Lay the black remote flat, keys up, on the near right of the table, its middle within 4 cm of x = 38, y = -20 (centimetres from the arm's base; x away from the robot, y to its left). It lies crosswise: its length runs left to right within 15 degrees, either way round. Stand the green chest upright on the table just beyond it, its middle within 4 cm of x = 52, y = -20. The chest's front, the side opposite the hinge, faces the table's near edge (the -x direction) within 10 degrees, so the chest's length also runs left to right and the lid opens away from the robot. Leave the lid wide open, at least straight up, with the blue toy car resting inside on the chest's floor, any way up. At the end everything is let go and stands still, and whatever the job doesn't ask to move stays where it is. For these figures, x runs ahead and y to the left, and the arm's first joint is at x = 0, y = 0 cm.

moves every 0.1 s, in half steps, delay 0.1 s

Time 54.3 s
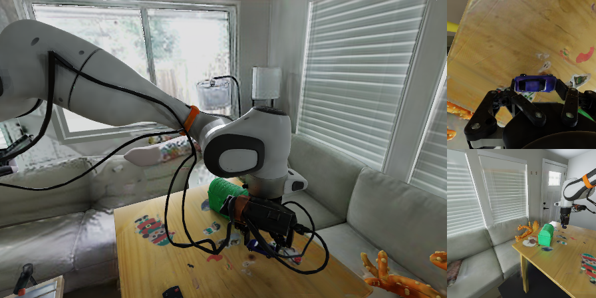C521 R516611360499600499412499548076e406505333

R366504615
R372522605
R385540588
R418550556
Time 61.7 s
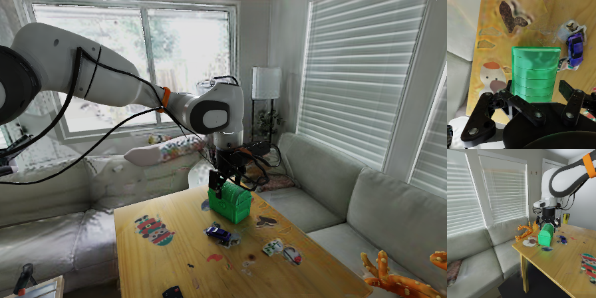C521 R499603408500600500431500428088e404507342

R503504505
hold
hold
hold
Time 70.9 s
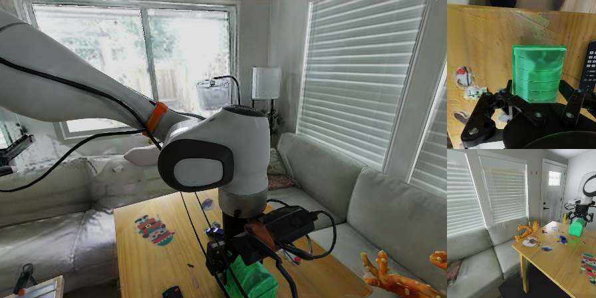C521 R505606337500600500414500449088e393498321

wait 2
R502496500
R502490500
R502480500
R502470498
R502468498
R501470496
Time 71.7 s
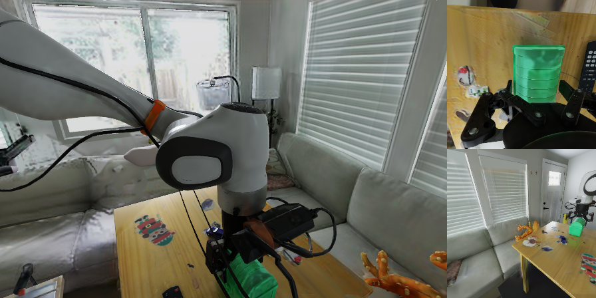C521 R505604337502600501414502449088e392498320

R499478496
R499484496
R501490496
R501492496
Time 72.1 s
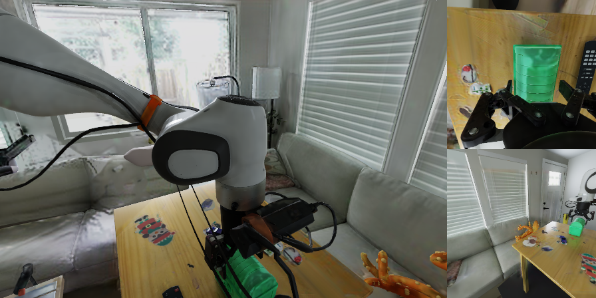C521 R505602337502600501414503449088e391497320

R501494496497502505460
R501494496497502505460
R503494497497502505460
R505496497498502502460
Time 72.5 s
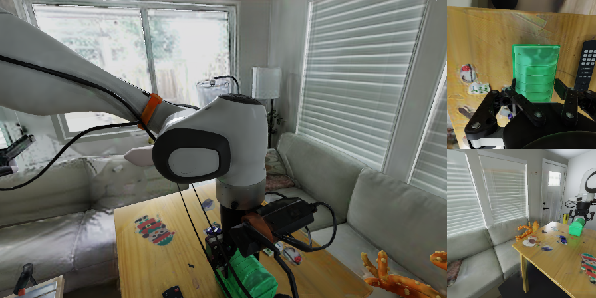C521 R504601337501600501414501449070e391497320

R505500497498502502460
R508504498498502500460
R508502498497500505460
R506500499494500508490
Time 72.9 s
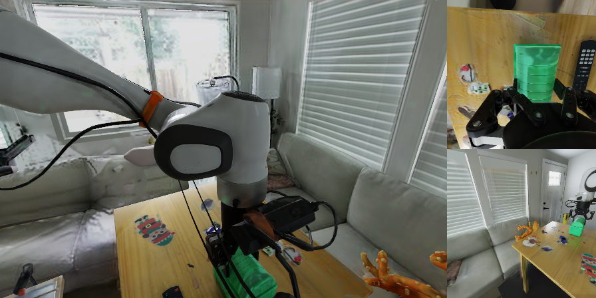C521 R504601337500600501414500449070e392498320

R504496499488500517490
R503492497483500524490
R506486499477500532490
R511484502474500537490
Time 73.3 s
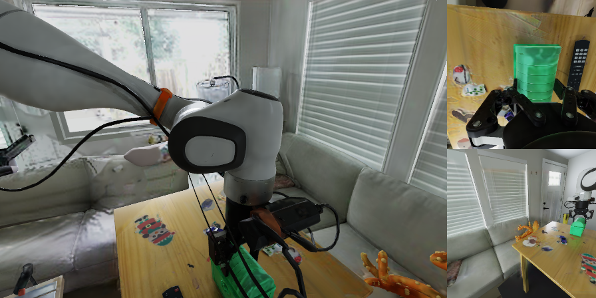C521 R503600336488599495415487449070e398500323

R515486505472500539490
R520488506471500542490
R524488505471500542490
R526490504471500542490
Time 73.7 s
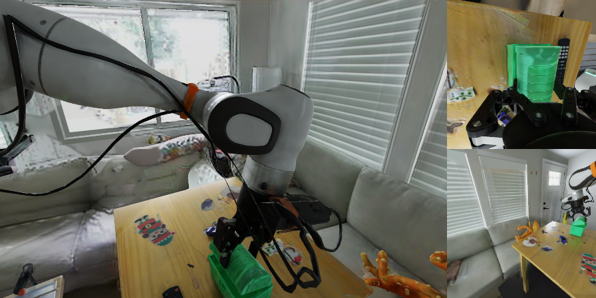C521 R502597337467593484420463452070e410507328

R528490504470498540490
R528490504472498537490
R528494504478498528490
R527496502484498520490
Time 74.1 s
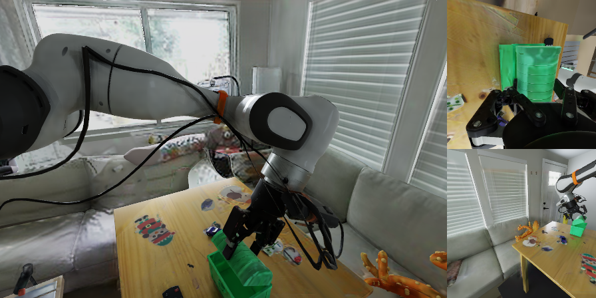C521 R503595337449581472430442458070e424519334

R524496499490498510490
R519494496495498503490
R517494492498498500519
R512494491500498500519
